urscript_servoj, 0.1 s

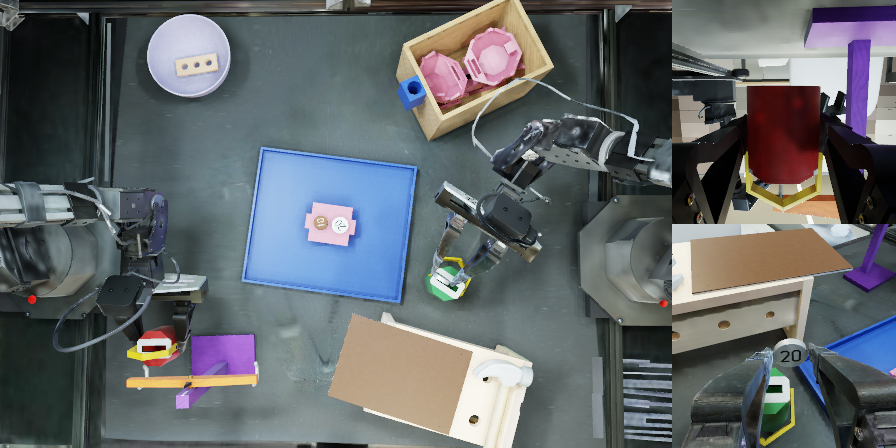R joints -36 6 49 78 77 -147, -20 -140 127, -80 52 -31, 54 84 4, 26. L joints 21 10 62 114 -80 -16, -135 276 84, -95 -1 -30, 1 -100 1, 50. Camera 0 -8 853, 7 3 -100, 1 -100 -3
servoj([-0.6242, 0.1017, 0.8469, 1.3653, 1.3386, -2.5593]) # right
rq_move(144) # right
servoj([0.3732, 0.1705, 1.0860, 1.9959, -1.3951, -0.2749]) # left
rq_move(45) # left

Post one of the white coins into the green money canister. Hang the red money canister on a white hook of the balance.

servoj([-0.6732, 0.1890, 0.9092, 1.4084, 1.4375, -2.6739]) # right
rq_move(165) # right
servoj([0.3638, 0.1687, 1.0888, 1.9894, -1.3925, -0.2850]) # left
rq_move(92) # left
